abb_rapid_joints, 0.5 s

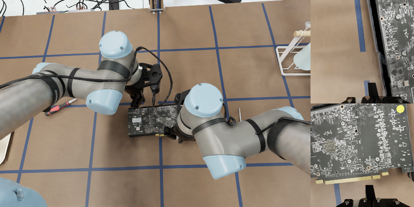R joints 108 -77 125 -141 -84 24, 396 -71 45, 1 12 -99, -10 -99 -12, 1. L joints -105 -118 -102 -49 84 81, 548 58 45, -1 -12 -99, -99 10 0, 1. Camera 180 -19 810, 42 3 -91, -2 -100 -5
T_ROB_R: MoveAbsJ [108.5,-77.2,125.2,-140.8,-83.9,24.0], vmax, fine, tool0;
T_ROB_R: g_MoveTo 0.6;
T_ROB_L: MoveAbsJ [-104.7,-118.3,-101.6,-49.0,84.2,81.3], vmax, fine, tool0;
T_ROB_L: g_MoveTo 0.7;

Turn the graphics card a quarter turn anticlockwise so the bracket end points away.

T_ROB_R: MoveAbsJ [104.9,-74.5,123.4,-139.2,-83.6,2.6], vmax, fine, tool0;
T_ROB_R: g_MoveTo 0.0;
T_ROB_L: MoveAbsJ [-103.8,-115.6,-109.3,-42.5,84.5,63.9], vmax, fine, tool0;
T_ROB_L: g_MoveTo 0.0;
